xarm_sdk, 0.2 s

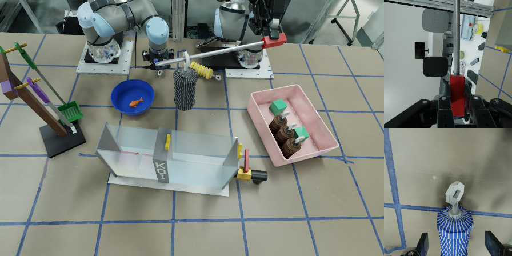R 74 -94 58, -46 -8 -88, 16 -99 1, 77. L 459 214 494, 94 10 -34, -33 -11 -94, 21. Camera 874 6 796, -50 7 -87, 2 100 7
right.set_servo_cartesian([73.6, -94.5, 57.9, 179.5, 27.8, 9.2])
right.set_gripper_position(750)
left.set_servo_cartesian([459.0, 214.5, 494.3, -109.8, -3.9, -82.4])
left.set_gripper_position(199)

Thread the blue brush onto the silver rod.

right.set_servo_cartesian([63.1, -96.0, 39.1, 179.7, 27.7, 9.1])
right.set_gripper_position(753)
left.set_servo_cartesian([459.0, 214.5, 494.2, -109.7, -3.9, -82.4])
left.set_gripper_position(5)
